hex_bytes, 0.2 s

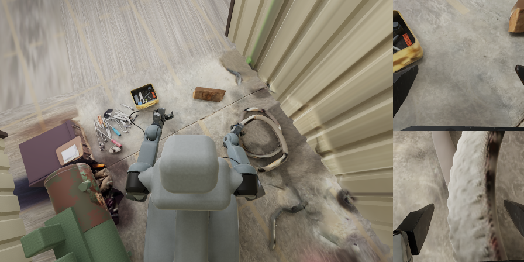R 345 1458 497, 38 75 53, 82 -1 -57, 80. L -231 1299 587, 12 60 79, 99 2 -17, 101. Camera 1514, 0 95 31, 100 0 0

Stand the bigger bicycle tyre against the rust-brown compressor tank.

808803836800800800404800800800800800800000
